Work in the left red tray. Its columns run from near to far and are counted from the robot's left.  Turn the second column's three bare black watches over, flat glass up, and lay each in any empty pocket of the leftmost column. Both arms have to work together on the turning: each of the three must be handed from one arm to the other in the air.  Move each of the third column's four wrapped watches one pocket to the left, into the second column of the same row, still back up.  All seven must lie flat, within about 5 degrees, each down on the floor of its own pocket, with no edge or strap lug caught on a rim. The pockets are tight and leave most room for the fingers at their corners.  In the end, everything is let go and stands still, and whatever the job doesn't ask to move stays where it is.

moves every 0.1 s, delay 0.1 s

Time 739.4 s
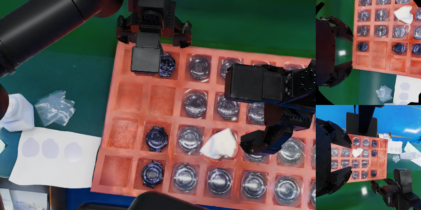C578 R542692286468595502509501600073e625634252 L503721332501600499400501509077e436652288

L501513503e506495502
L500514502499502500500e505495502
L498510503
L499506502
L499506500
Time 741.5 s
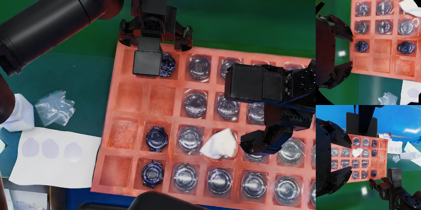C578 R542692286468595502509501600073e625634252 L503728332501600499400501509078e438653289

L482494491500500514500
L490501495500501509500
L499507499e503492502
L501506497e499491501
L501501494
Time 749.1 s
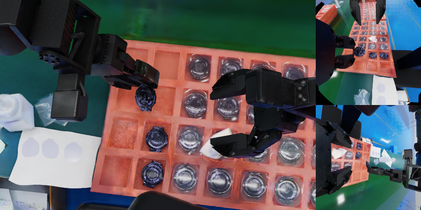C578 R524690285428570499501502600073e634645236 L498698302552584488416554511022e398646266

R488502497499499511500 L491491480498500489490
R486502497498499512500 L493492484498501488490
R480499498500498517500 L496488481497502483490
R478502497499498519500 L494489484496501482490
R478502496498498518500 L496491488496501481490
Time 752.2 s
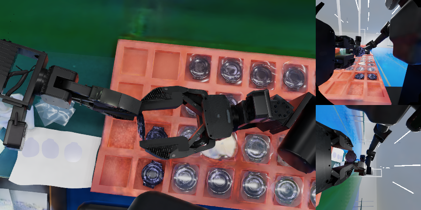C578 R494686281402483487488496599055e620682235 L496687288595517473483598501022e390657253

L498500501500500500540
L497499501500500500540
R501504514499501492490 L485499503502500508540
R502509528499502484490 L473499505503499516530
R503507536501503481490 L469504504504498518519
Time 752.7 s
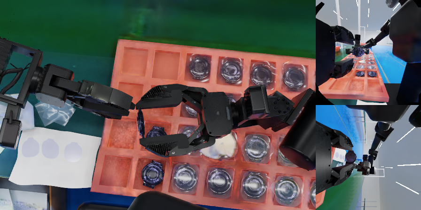C578 R494689286401494489489499599055e620679238 L491687289592528475471596503066e388654252

R503506535502503481490 L471511500503498518510
R502507534502503481490 L485521495503499518500
R501508534501503481490 L499527494503499518500
R499509534501503482490 L509529493503499518500
R499511534501503482490e484488526 L513527494503499518500
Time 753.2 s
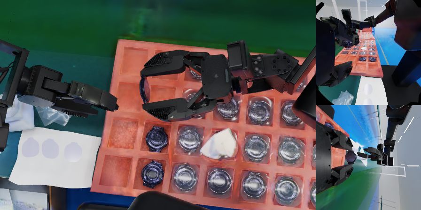C578 R495695303405529493494502600055e619669249 L485698289578559481441580508076e386648249

R499515533500503481490e480489527 L516526494503499518500
R498514532500503481490 L518526495503499518500
R496517530501503481490 L518526496503499517500
R495521527501503481490 L518526496502500517500
R495526523501503481490 L515525497502500518500
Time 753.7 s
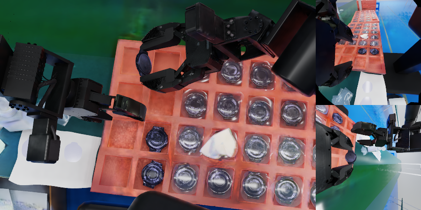C578 R494705318420560498500504600055e608662263 L492713288554583488417555509076e390650255

R495526520500503482490 L514522497503500517500
R496516511500502489490 L508512497502500510500
R497515508501502488490 L505510497502500511500
R499519507500503485490 L503512500502499514500e517511517
R496513503500501489490 L506508497502501510500e515511514
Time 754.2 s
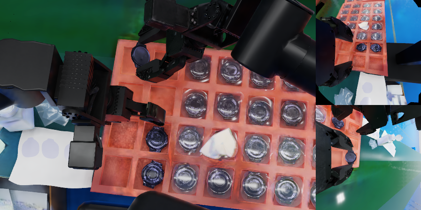C578 R492716323439579500505504600055e594656272 L496720288531595493406532509076e397654265

R499511504501502488490 L504507498502500511500
R500512504501503486490 L501507499502499513500
R497508502500501489490 L503506497502500510500
R501507503500502488490 L501505499502500512500
R502508503500503486490 L500505499502500514500
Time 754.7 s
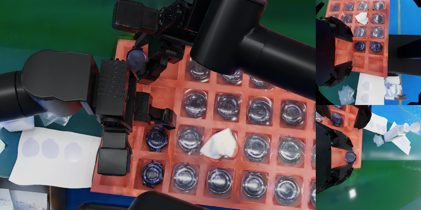C578 R492722324457590501509503600055e582651278 L497724288511599497401511508076e406657272

R499505502501501488490 L501504499502500511500
R501505503501501493490 L500504499501500506500
R502505503 L500504500e503491505
R501505502 L499503500e500488503
R500505501 L498501500
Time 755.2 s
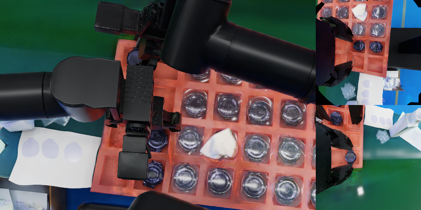C578 R492724324468595502510501599055e573648279 L497725288501600499400502508076e412656277

R499503500
R499502500
R499502500
R499502500
R499502500
R499502501
R499502501
R499502500
R497499500
R495497500
R495499500
R498501501
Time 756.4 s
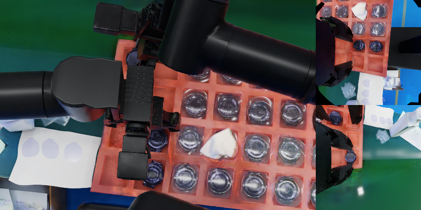C578 R491724324468595502510501599055e573648279 L497725288501600499400501508076e412655277

hold
hold
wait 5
R500500500500500500519 L498501486500503500500
R500499500500500500519 L497502471500507499500
R500499500500500500517 L496503467500508500500
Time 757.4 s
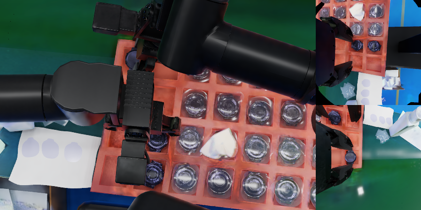C578 R491724324468595502510501599064e574648279 L497725282501600499401502513076e411655277

R504490500500500500509 L493506481500504500500
R508480499 L490509493
R521481500500499505500 L492509499e494494497
R531487499500499509500 L497508499e499493501
R528495499500500507500 L498505501
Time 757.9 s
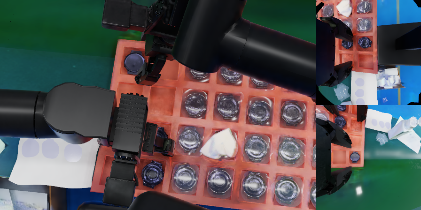C578 R499718325462592503510501599073e583646278 L494729277502600499401502517076e408655274

R522494493500498507500 L497503504
R527492490499497509500 L494502506
R530493493499499508500 L493502507
R527493489500499508500 L493502509
R527491484500498509500 L493501511
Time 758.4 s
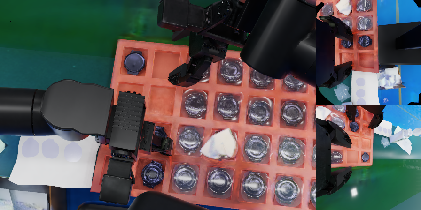C578 R512715321449586502507502600073e604648268 L493729278503600498402503518078e408654274

R527492486499499507500 L493501511
R524491483500499507500 L503499503
R524490479500498509500 L514497494e513498511
R523492481499499508500 L518497491e515497512
R520491478499499508500 L509499493
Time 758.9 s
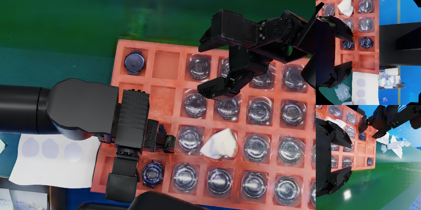C578 R525710313438578501505503600073e622649254 L496728277502600499401502517077e409653276

R521488475500498509500 L501501497
R520490477500499508500
R517489476500499508500 L499502500
R516487472500498508500 L499503500
R515488476500499507500e515500467 L498504500
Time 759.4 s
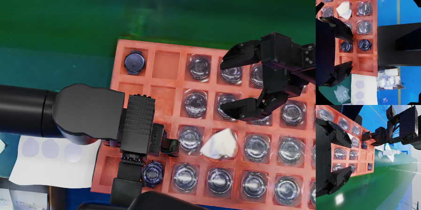C578 R535704301426568500502502600073e633649236 L497729277502600499401502517077e411653277

R511486475499499508500e513499468 L497505500
R511482472499498509500 L496505500e498496499
R510484475500499507500 L497505500e498495499
R506482479500499507500 L497503500
R502480482500498508500 L497502500
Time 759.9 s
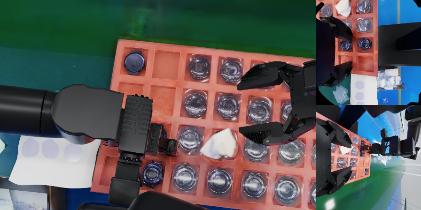C578 R540696289418557498499503600073e639646221 L496730277502600499401502517077e410652277

R502482486500499507500 L498502500
R502489490500500504500 L498502500
R501496495 L498502501
R500499497 L498502502
L498502504500498501500
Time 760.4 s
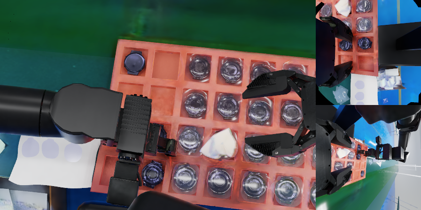C578 R540691285414551497498502600073e641643215 L495730277502600499402502517077e410652277

L498502506500497501500
L498501507501497501500
L498500509502497501500
L497499509
L497497508
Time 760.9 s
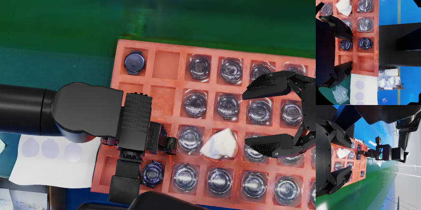C578 R540691285414551497498503600073e641643215 L495731278501600499401502515078e410652277

L497495508
L498492508
L499493508
L499493509
L499492509
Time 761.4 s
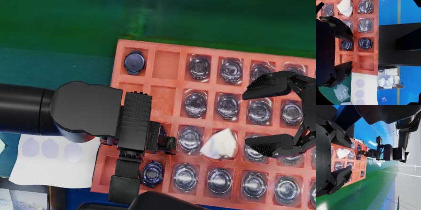C578 R540691285414551497498503600073e641643215 L495729278501600498401501515077e410650277

L499491509501499500500e500490502
L499494509e500491501
L499498508
L499500507
L499500507
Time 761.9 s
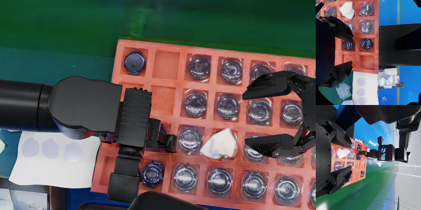C578 R540691285414551497498503600073e641643215 L495726278501600498401501516077e410648277

L499500507
L499500507
L499500507
L499500507
L501498507502498498493
L503496507501498496493
L503494507501498496486
L503494507501497497486
L503494507501497497486
L503494507501497496486
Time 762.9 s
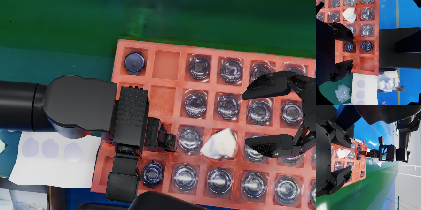C578 R540691285414551497498503600073e641643215 L498724278508600497401508514062e408648276

L503495507502497497486
L503496507502498497486
L503497507501498497486
L502497507501497498486
L502497507501497498486
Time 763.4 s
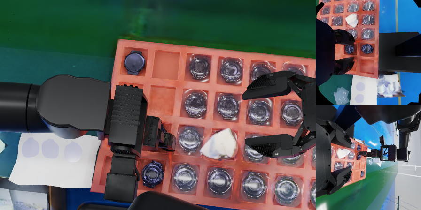C578 R540691285414551497498503600073e641643215 L500723278513599497402514513042e406648275

L503497507501497497486
L503498507501497496486
L502498507502497495486
L500499505501498497486
L499499503501499500486
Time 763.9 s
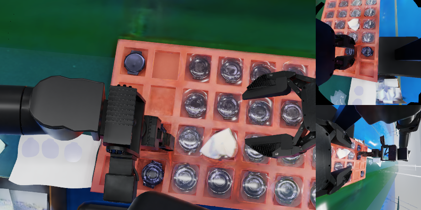C578 R540691285414551497498503600073e641643215 L502722277520598497403520511023e405648274

L500497501501500500486
L501496498501500500487
L500487499501500507493
L499478500501500514493
L503483502502500508493
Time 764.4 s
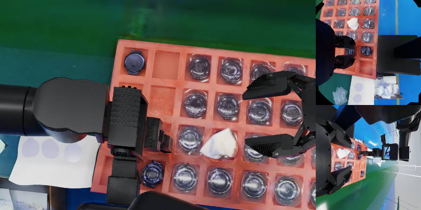C578 R540691285414551497498503600073e641643215 L501717276509600497401509511022e407647275

L503493503
hold
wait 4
R486500499500501505500 L500492501501498492490
R473500498501502510500 L500485501502497485490
R467501495500501512500 L497483501502496483490
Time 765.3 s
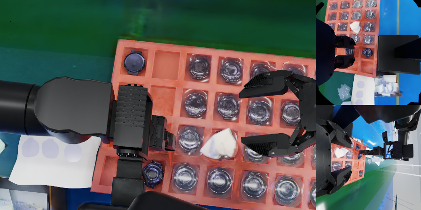C578 R535690285411545500500501600073e640645216 L502712277519598500402519509021e405645272

R467501495500501512500 L495483501502496482490
R467501496500502512500 L493484502503496482490
R467501496500502512500 L491484502503495483490
R467500497500502512500 L490485502502495483490
R467499498500502512500 L490486502502496483490
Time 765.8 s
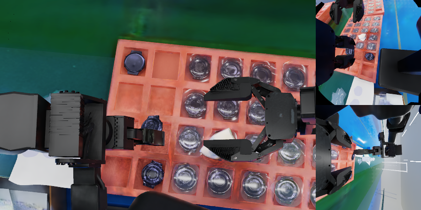C578 R518689284403524504504499600073e638653222 L499703278550586507413550504021e387643251

R467499499500502512500 L489486502502496483490
R468499499500502512500 L489486502502495483490
R482501499499501507500 L492493501501497490490
R485502500499501506500e491521504 L494493500501497491490
R482499503501502508500e489525505 L496488501501497487490
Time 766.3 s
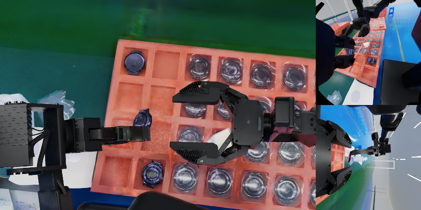C578 R505688285400507507507500600073e634663227 L496696279570570513429571501021e379641230

R484498501500501507500 L494492500501497490490
R488499502500502508500 L497493500501497490490
R489499502501502509500 L500490499501497487490
R490502500500501507500 L499493499500498489490
R492501502500502507500 L499495500501497490490
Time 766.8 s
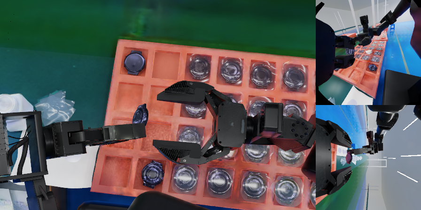C578 R498686285401492509509499600073e629673229 L495691279583553518446584500021e378639218

R493500501500502508500 L501494500501497488490
R494502500499502507500 L501496498500497489490e500494491
R494503501499501503500 L501497499501497487490e500494492
R494502501 L502497499502497484490
R494501501 L502499499501496483490
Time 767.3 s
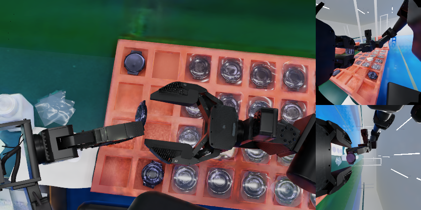C578 R495686285402483511511501599073e625678230 L496687280592530524468595502021e378638213

R495500501 L501500498500496483490
R497501500 L500502498499497490490
L500504498
hold
hold
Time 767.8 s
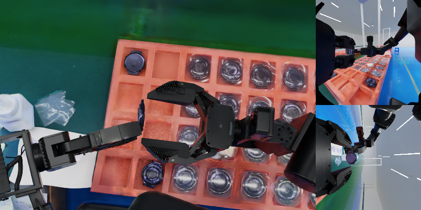C578 R494686286402483512512501599073e625679231 L497686280594516529483598501021e378639213

hold
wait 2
R500500500501500500460
R500500500501500500460
R500499501500500500460
R499499499500500501460
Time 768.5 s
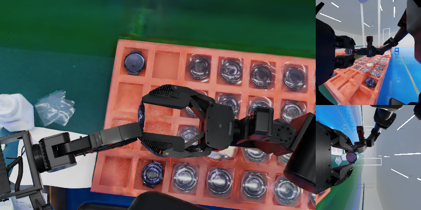C578 R494686286402483512512500599055e625679231 L497687279595516528483599501021e378639213

R499499499500500501460
R500499499500500500460
hold
L498500500500500500540
L497500500500500500540
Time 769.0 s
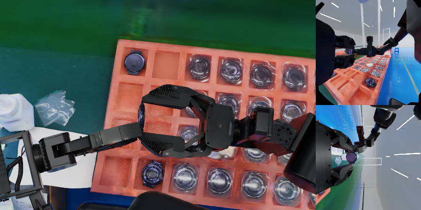C578 R494686286402483512512500599055e625678231 L497686279595516528483599501027e378638211

R500506508499500492490 L485500495499502508540
R501512516498500484490 L473499490498503516531
R502510520499500481490 L469501491499503519519
R500510520500500481490 L472505488499503519510
R499511519500500482490 L482515487498503519500
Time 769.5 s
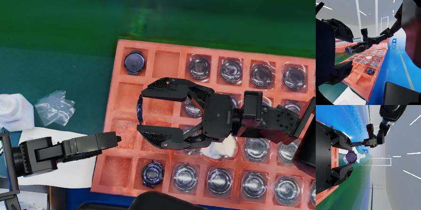C578 R494692292401509511511501599055e626671236 L485689274589541522459591498076e379634204

R499512518499500482490 L491523487498504519500
R497513516499500481490 L502527488498504518500
R496513516500500481490 L509528492498504518500
R495513514500499482490e483492528 L515527494497505518500
R495515514499500481490e479493530 L517527495497505517500
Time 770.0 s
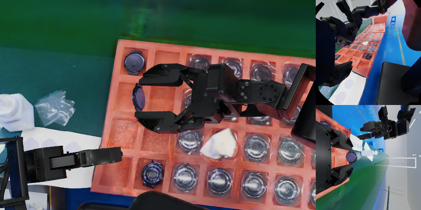C578 R492702298410542509510501599055e621664249 L485703269570570515429571499076e379635212

R494516513499500481490 L518526496497505517500
R494516512499500482490 L518527496496504518500
R495518509499500482490 L517524497497504517500
R495520508499500481490 L516522497497505517500
R495520507499500481490 L512518497496505518500
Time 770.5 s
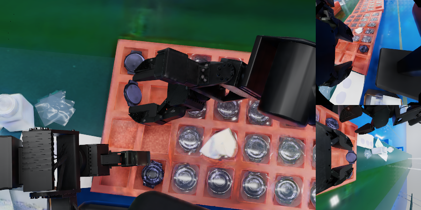C578 R489712302429571506510501600055e607659264 L492717269543590508410543501076e383647240

R496519506499501482490 L509514498497504516500
R499512505499501488490 L506508499498503509500e519521527
R500510505499500489490 L503507500498503510500e521521524
R501511504499500487490e468491514 L501507500498503513500
R498509502499500488490 L504504499498503510500
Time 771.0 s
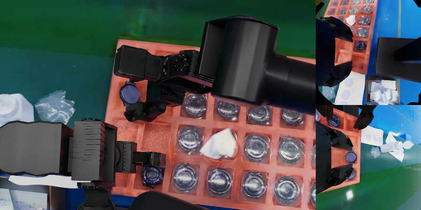C578 R488719303450586504509501600055e590653274 L494722268519598502402519505076e395658260

R500507503499501488490 L502504500498502511500
R502507504499501486490 L500505501498502514500
R501505503499500488490e470476509 L502504500498503511500
R501505503500501494490e487479505 L502503500499502505500e513491515
R503506507 L500503500e504487508
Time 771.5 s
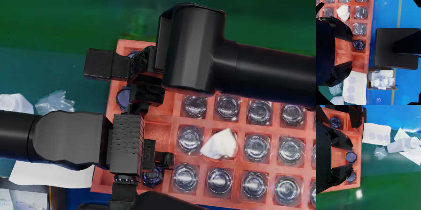C578 R487722303467594502509502600055e577647279 L494725268502600498400502508076e407662271

R503506504 L498501501
R501504502
R501502502e501493500
R501501502e501492500 Le501493503
R502500505 Le501493503
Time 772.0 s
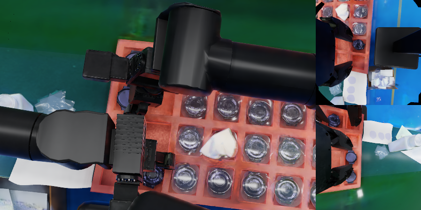C578 R487724303467594502509501600055e576645279 L494725268502600498400502508076e407659273

R502500503
R501500502
hold
hold
hold
